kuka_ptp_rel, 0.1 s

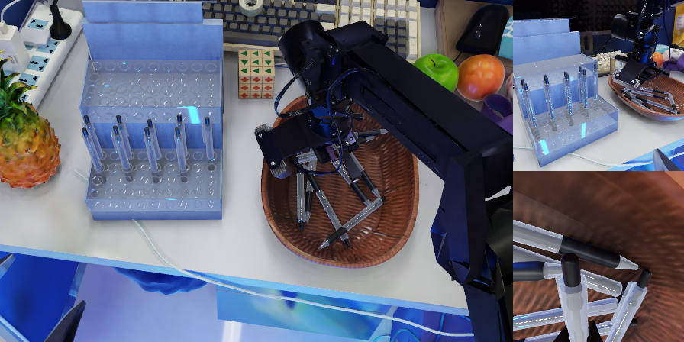R joints 22 136 120 -64 12 -89, 483 -155 41, 20 -14 -97, 93 34 14, 9. L joints -19 3 1 2 15 2, 216 185 185, 83 -55 -2, -55 -83 -1, 88. Camera -3 -1 724, 55 -5 -83, -4 -100 4

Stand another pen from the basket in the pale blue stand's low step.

R: PTP_REL {A1 -0.06, A2 -0.99, A3 1.12, A4 -1.33, A5 -0.25, A6 0.77}
R: GRIP(0.0)
